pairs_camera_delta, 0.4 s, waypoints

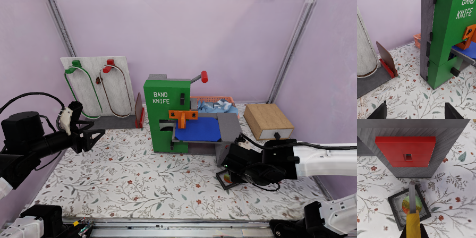R 211 183 613, 0 24 97, 100 1 0, 11. L -282 32 583, 60 -30 75, 79 40 -47, 67. Camera 647, -1 -77 -64

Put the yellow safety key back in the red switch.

R: position x=-5 y=-15 z=+14 rotation rx=+1.1 ry=+0.9 rz=+0.4 grip=-11 | L: position x=+0 y=+0 z=+0 grip=-1
